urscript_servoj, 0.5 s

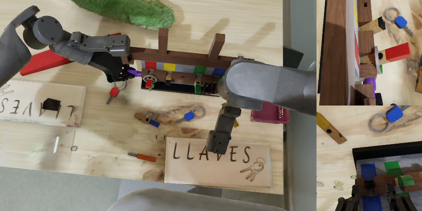R joints 101 28 -115 -110 -17 -3 63, 385 -55 139, 27 5 -96, -2 100 4, 35. L joints -60 62 81 -86 -39 7 -57, 416 178 93, 4 -71 -70, -100 -7 1, 10. Camera 130 53 841, 27 5 -96, 17 -99 0
servoj([1.7549, 0.4897, -2.0016, -1.9249, -0.3012, -0.0512, 1.0961]) # right
rq_move(131) # right
servoj([-1.0403, 1.0837, 1.4104, -1.5095, -0.6806, 0.1177, -0.9955]) # left
rq_move(220) # left

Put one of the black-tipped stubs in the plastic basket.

servoj([1.8134, 0.4538, -2.0618, -1.9254, -0.3143, -0.0630, 1.0655]) # right
rq_move(130) # right
rq_move(251) # left
